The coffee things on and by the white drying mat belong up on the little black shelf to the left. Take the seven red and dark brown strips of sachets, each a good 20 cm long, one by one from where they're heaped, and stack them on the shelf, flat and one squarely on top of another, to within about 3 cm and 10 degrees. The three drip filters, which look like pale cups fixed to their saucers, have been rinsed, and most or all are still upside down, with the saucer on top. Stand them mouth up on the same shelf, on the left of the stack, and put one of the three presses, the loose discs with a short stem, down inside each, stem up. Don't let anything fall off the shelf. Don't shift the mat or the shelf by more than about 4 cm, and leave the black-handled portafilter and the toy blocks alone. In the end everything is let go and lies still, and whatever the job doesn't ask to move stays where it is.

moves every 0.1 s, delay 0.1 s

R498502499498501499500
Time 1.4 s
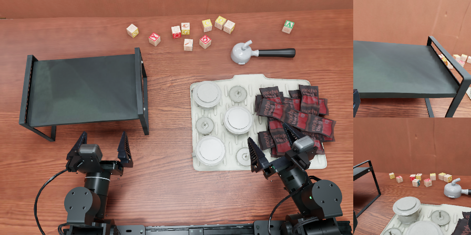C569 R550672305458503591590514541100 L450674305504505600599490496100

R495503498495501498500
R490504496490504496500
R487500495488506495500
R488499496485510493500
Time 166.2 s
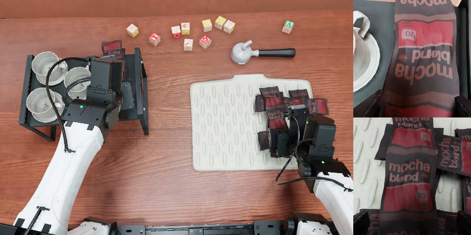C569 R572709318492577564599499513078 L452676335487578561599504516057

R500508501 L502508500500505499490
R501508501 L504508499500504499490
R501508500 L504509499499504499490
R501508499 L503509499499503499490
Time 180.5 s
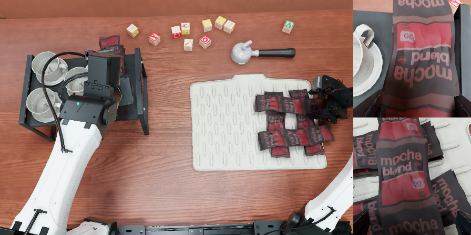C569 R596713339438577514524502597077 L453671336487577562599504516057

R494506503 L503512498499505499490
R495505503 L504513498499505499490
R495504503 L504513497498504499490
R495505503 L504513498498504499490
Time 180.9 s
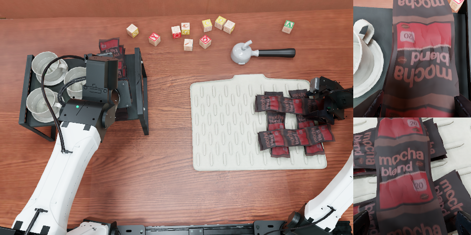C569 R596715339438577514524502597077 L452673336488577562599504515057

R494505503 L503513499499504499490
R494504503 L503511498499504499490
R495502502 L504508497498504499490
R496501503 L505505498498504499490
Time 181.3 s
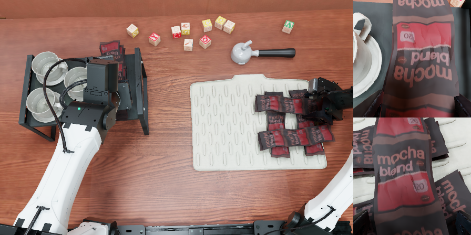C569 R595716339438577514523502597077 L452676336488577562599504515057

R496500503 L504503499499504499490
R496500503 L504503499499503499490
R496500503 L504503499499503499490
R497500502 L504503499499503499490
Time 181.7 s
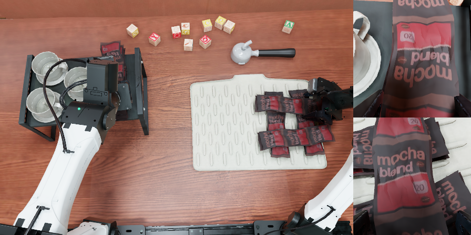C569 R595716339438577514523501597077 L452676336489577562599503514057

R498500501 L503503499
L502502499
hold
hold
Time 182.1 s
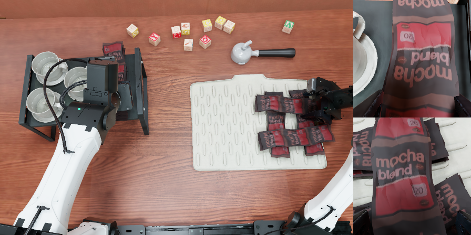C569 R594716340438577514523501597077 L453676336490578562599503512057

hold
hold
R500500500500500500460 L500501500500500500518
R500500500500500500460 L500501500500500500518
R500500500500500500460 L500501500500500500516
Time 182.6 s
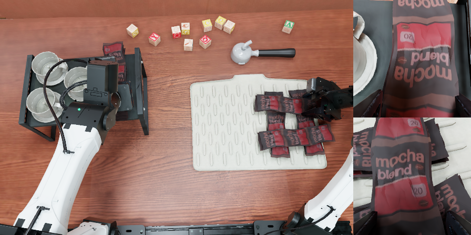C569 R594717340438577514523501597059 L453676336490577563599503512073

R500500500500500500460
R500500500500500500460
hold
R502493503502500499490 L501494501
R504487506504500498490 L502487503502500500500
R504473507505500497490 L504470500502501500500
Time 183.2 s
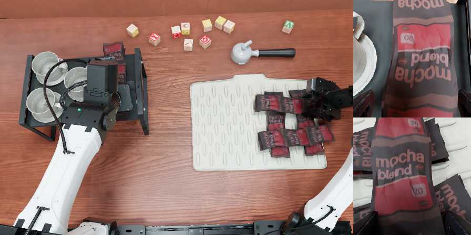C569 R594717340438577513523501597059 L453676335490578561599503512074

R505460509506500497490 L505454498503503500500
R495449508506499496490 L511446500505509499500
R487443509508497495490 L516449501505514499500
R476443507507496496490 L521464501503518499500
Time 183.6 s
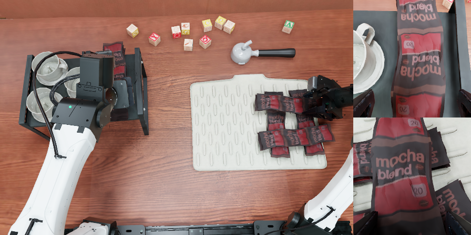C569 R591710339437577511521503598059 L454664334494578563600503506074

R472447505507495497490 L523475501502520500500
R475455504506497497490 L522482500501519500500
R475459503506497498490 L526487500501522500527
R474460500505498499490 L530490500501525499527
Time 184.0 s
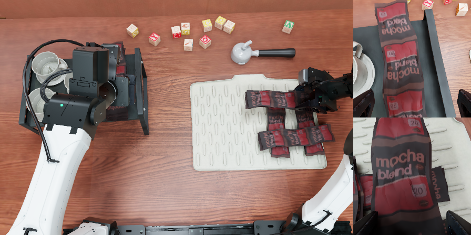C569 R582700339438578508514501599059 L459660333505577563599503489088

R472463498504497499490 L535495499500528499512
R470464497503497500490 L538498499500529500500
R469468496503497500490 L540503499500530500500
R469470496503498500490 L541506498499530500500
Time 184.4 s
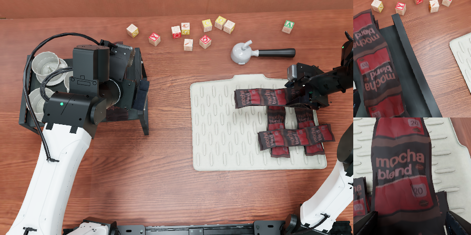C569 R572694338438578504508501600059 L467660333521577560593502464100

R469472495503498501490 L541507498499530499500
R469474495503498501490 L541508498500530499500
R469477495503498501490 L542507498500530499500
R468479496504498502490 L542507498501530499500
